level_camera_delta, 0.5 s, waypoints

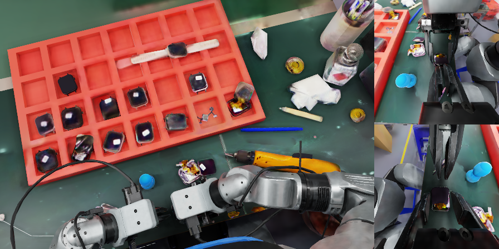R -14 693 34, -67 71 -23, -31 1 95, 37. L -46 668 26, 78 58 23, 29 -1 -96, 4. Camera 716, 0 96 30, 100 0 0

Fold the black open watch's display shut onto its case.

R512504503501505500510 L523510507501501495499
